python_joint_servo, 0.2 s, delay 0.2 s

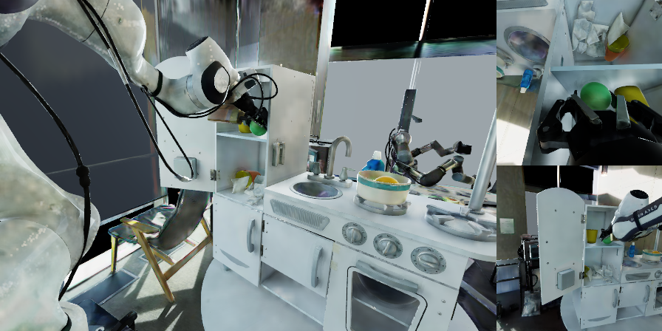R joints -51 -19 49 -126 -1 162 19, 656 -9 632, 74 -21 -64, 27 96 0, 72. Camera -84 -362 699, 85 46 -24, 48 -87 3
arm.servo_j([-0.885, -0.332, 0.848, -2.206, -0.025, 2.829, 0.329])
arm.gripper.move(0.072)

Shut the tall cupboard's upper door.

arm.servo_j([-0.874, -0.342, 0.833, -2.212, -0.017, 2.848, 0.321])
